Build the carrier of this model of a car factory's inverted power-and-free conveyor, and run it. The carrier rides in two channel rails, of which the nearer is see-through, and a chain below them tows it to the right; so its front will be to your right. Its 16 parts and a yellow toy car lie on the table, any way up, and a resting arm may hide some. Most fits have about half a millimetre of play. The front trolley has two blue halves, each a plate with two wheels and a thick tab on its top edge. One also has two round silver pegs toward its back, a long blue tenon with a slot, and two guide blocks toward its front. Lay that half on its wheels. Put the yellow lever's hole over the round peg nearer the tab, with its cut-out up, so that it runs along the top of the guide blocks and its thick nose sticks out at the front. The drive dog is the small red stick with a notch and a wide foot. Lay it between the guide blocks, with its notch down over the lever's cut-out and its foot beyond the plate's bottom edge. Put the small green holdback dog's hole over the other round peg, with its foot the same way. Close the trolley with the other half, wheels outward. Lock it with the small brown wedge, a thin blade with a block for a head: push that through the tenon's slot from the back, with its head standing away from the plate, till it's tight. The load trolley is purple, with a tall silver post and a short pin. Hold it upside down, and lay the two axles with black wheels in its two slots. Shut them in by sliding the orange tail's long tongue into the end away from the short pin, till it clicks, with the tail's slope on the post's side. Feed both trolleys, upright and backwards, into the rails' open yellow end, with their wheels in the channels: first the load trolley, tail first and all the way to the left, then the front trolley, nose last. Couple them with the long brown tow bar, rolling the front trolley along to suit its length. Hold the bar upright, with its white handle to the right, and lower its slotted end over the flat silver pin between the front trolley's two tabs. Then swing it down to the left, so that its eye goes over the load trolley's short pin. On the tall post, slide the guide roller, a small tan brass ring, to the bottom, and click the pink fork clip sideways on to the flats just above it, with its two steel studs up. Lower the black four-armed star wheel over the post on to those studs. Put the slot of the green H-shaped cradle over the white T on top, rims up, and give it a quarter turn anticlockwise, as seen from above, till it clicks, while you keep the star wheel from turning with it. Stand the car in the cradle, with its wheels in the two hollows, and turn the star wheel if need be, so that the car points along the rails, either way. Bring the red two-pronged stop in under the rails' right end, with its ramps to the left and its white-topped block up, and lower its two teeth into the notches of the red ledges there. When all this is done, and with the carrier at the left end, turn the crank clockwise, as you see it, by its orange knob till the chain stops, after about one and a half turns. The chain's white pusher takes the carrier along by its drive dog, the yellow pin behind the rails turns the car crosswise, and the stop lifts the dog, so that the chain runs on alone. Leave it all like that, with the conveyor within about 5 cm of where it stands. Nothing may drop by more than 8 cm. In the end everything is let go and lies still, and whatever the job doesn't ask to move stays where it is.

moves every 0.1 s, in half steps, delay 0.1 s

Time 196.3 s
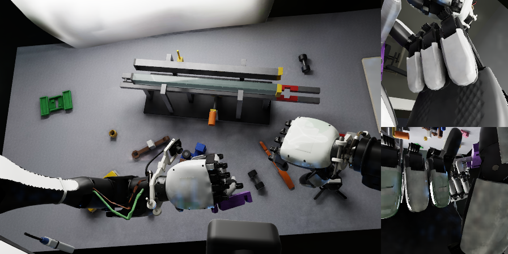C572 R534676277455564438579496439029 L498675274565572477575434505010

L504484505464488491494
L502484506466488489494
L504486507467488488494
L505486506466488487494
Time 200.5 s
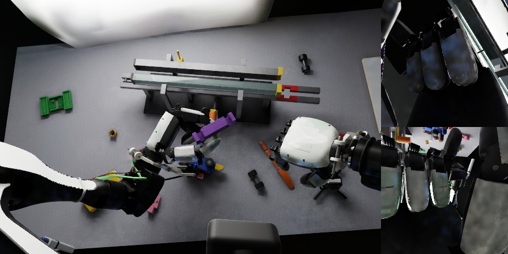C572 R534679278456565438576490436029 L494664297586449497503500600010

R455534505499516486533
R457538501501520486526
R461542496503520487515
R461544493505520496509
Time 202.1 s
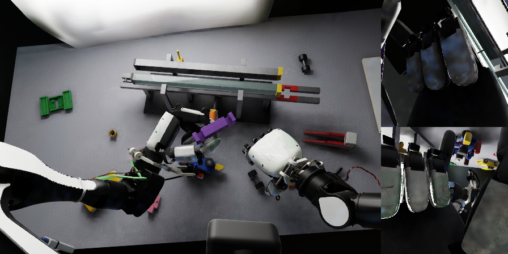C572 R519697280436568465547499412058 L494664297586449497503500600010

R495514497501502504500
R497510497
R499506498
hold
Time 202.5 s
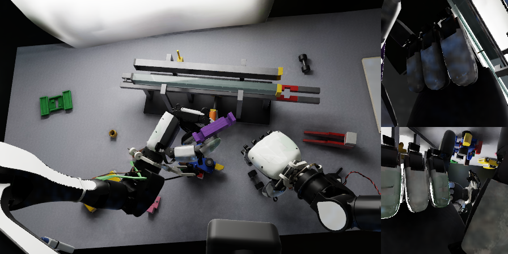C572 R518699280434567466546500411058 L494664297586449497503500600010

hold
hold
R497524500
R495546497
R494550492
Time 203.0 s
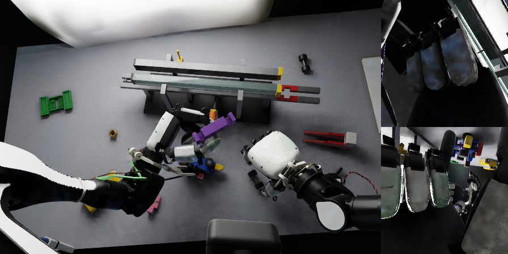C572 R518702281434567467546501411058 L494664297586449497503500600010

R492542491
R492528494
R495520497
R497512497500500500492
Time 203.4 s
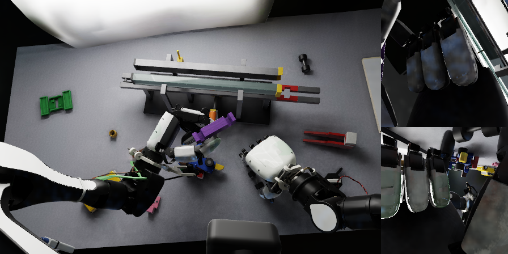C572 R517708280434567466546500411058 L494664297586449497503500600010

R499508498500500500492
R499504498500500500460
R499504498500500500460
R498504501500500500460
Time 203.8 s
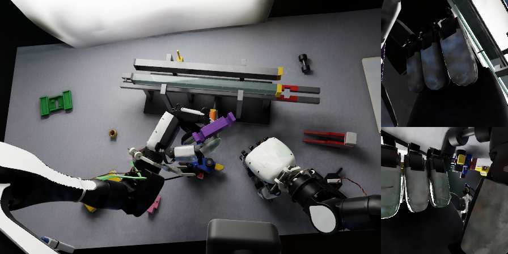C572 R517709279434567466546500411046 L494664297586449497503500600010

R497504503500500500460
R497504503500500500460
R498490501
R498478501
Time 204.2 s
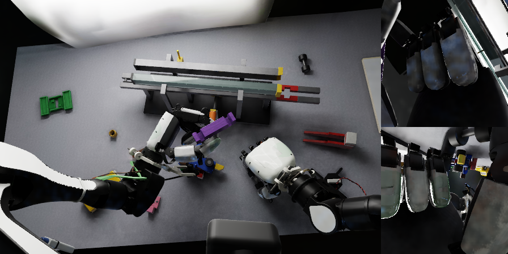C572 R517709279434567466546500411046 L494664297586449497503500600010

R500454500
R498434501
R499450506
R501474507
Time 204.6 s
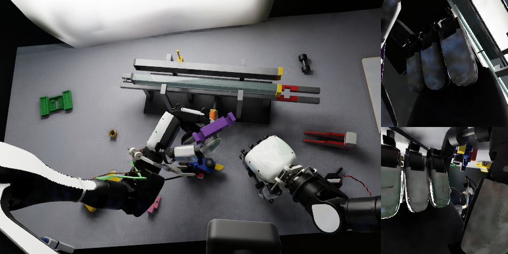C572 R517700279434567466546499411046 L494664297586449497503500600010

R503492503
hold
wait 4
R515470496501508494490
R528442493501516492490
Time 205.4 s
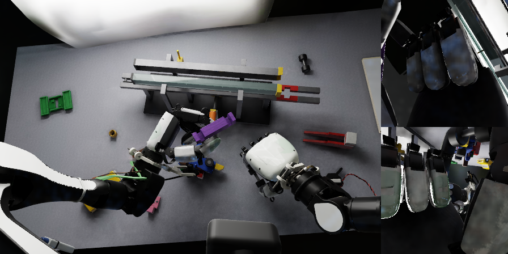C572 R518699278435568466544498410046 L494664297586449497503500600010

R531402493505522493490
R532380498511524494490
R521368501516526500490
R512364506519528508490
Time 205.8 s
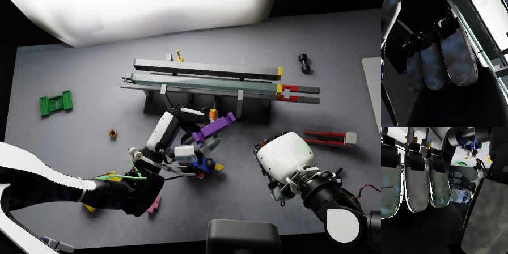C572 R524681276435573478530498405046 L494664297586449497503500600010

R499368511521524516490
R487368519522522524490
R467380529517512527490
R446386539517504533490
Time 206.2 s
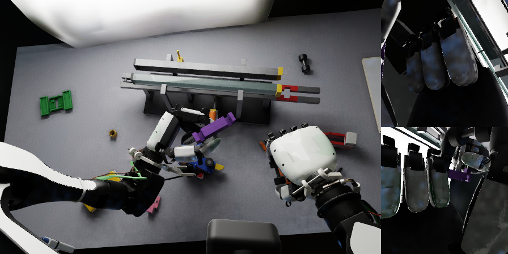C572 R523660277427568492517507402046 L494664297586449497503500600010

R432410543513492528490
R429436542508482516490
R427452537503476510490
R446466526501484507490
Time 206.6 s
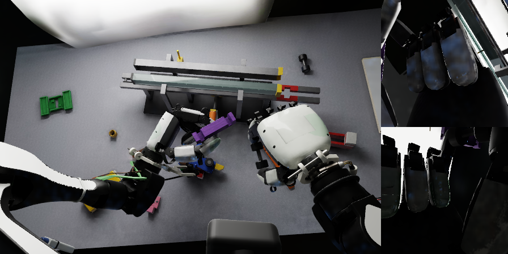C572 R511648283420559487524512404046 L494664297586449497503500600010

R443476525498482501490
R435486527493478495490
R426486532493476495490
R444486523497482497490
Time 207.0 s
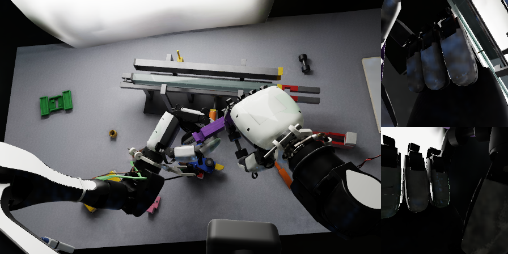C572 R502645288423559475536508407046 L494664297586449497503500600010

R451496516497488497490
R457504514495490494490
R460508514494490492490
R465506511493492495490
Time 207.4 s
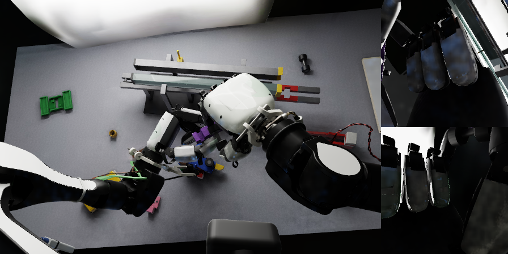C572 R494645291427560468543504410046 L494664297586449497503500600010

R472504510496494495490
R478504508497494497490
R481506508497496497490
R484506505497496497490
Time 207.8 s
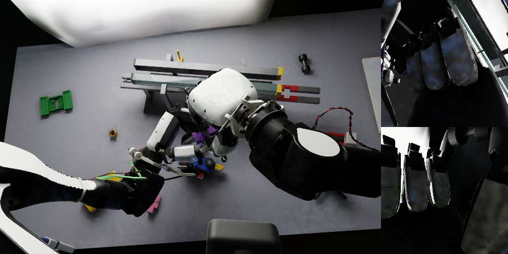C572 R490645292429561464546501411046 L494664297586449497503500600010

R484506505497496497490
R485504504496498498490
R487504506
R493504504
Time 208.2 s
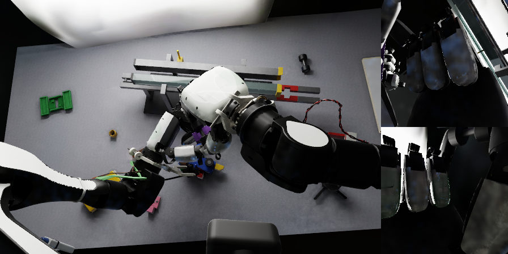C572 R487646293431561462548499412046 L494664297586449497503500600010

R497502503
R500502500
hold
R500502503496498501490
R498502504493496504490
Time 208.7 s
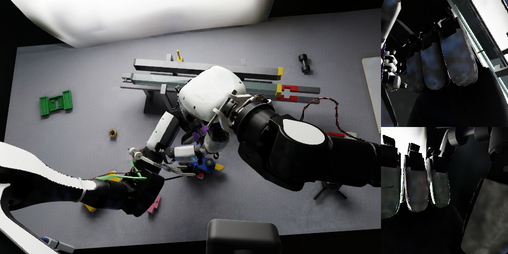C572 R487646293431561461549498413046 L494664297586449497503500600010

R497504505497498505490
R498508501
R500514497
R502514499
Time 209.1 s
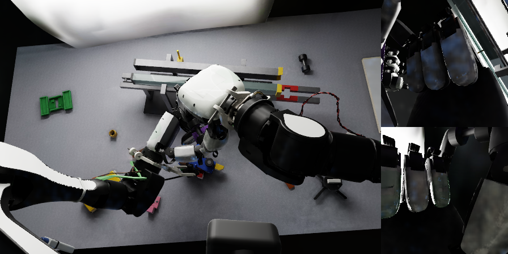C572 R486647294430559459549498413046 L494664297586449497503500600010

R500514497
R500514497
R502516496
R503516497
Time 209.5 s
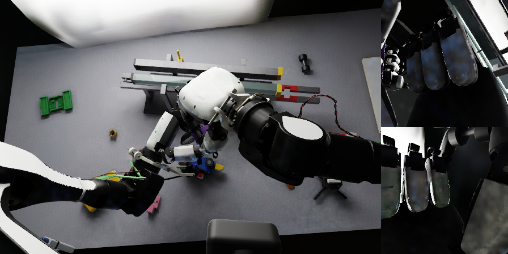C572 R486649294430559459549498413046 L493665298586450498503500600010

R502516499
R502514499
R502516499
R502514499
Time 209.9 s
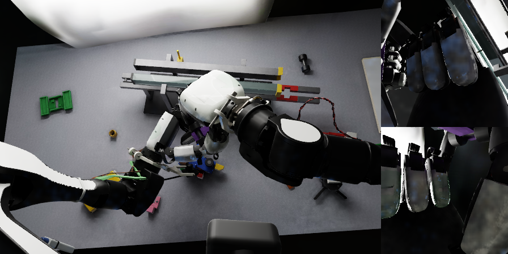C572 R486652294430559459549498413046 L493665298586450498503500600010

R502510499
R502506499
hold
hold
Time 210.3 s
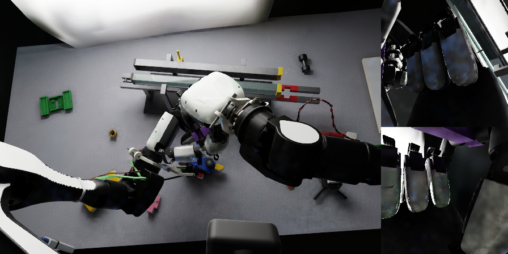C572 R487653293430559459549498413046 L493665297586450497503500600010

hold
R500500500500500500521
R500500500500500500521
R500500500500500500517
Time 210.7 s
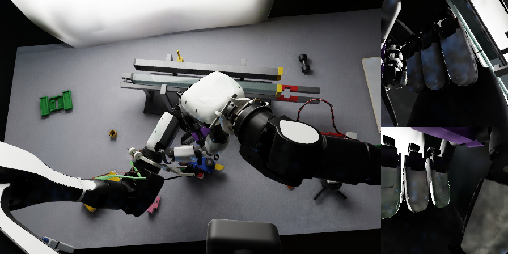C572 R487653294431559459549498413051 L493665297586450497503500600010

R500500500500500500510
R500500500500500500507
R500500500500500500506
R500500500500500500505
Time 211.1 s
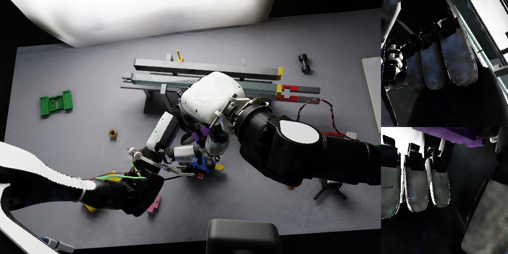C572 R487653294430559459549498413057 L493665297586450497503500600010

R500500500500500500505
R504486505
R508474509
R511444514
R515422519
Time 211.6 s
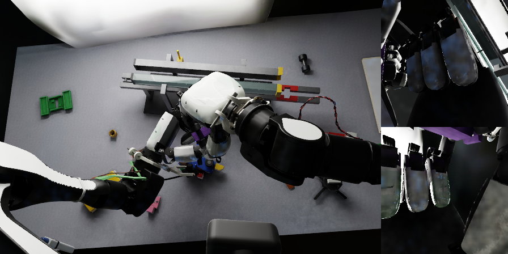C572 R488650293432559457551496414058 L493665297586450497503500600010

R510440518
R504468515503504503500
R502492506
hold
